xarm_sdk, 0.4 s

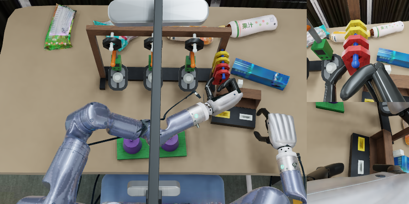R 322 -326 131, 40 54 -74, 90 -9 42, 50, tips -13 87 137, -25 123 153, -27 73 96, -43 81 86, -57 79 69. L 448 -205 188, 82 4 -56, -2 -100 -10, 41, tips 22 83 128, 44 116 145, 37 72 86, 53 78 76, 67 77 62. Camera -72 0 1278, 38 0 -93, 1 -100 0
right.set_servo_cartesian([322.3, -325.6, 131.4, 150.2, -31.4, 101.1])
right.set_gripper_position(414)
right.move_thumb(-12.7, 86.7, 137.0)
right.move_index(-24.8, 123.0, 152.7)
right.move_middle(-26.9, 72.7, 96.3)
right.move_ring(-43.3, 80.7, 86.1)
right.move_little(-56.7, 78.9, 69.4)
left.set_servo_cartesian([448.4, -205.4, 187.6, -170.2, -55.1, -9.2])
left.set_gripper_position(355)
left.move_thumb(21.9, 83.1, 127.9)
left.move_index(44.2, 115.6, 145.4)
left.move_middle(37.3, 72.0, 85.6)
left.move_ring(53.1, 78.4, 76.5)
left.move_little(66.7, 76.7, 62.2)

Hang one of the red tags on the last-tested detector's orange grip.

right.set_gripper_position(448)
right.move_thumb(-12.5, 87.3, 136.4)
right.move_index(-24.8, 122.9, 152.7)
right.move_middle(-26.9, 72.7, 96.2)
left.set_servo_cartesian([445.8, -205.3, 191.0, -170.0, -54.7, -9.4])
left.set_gripper_position(210)
left.move_thumb(22.2, 82.6, 128.5)
left.move_index(44.2, 115.7, 145.5)
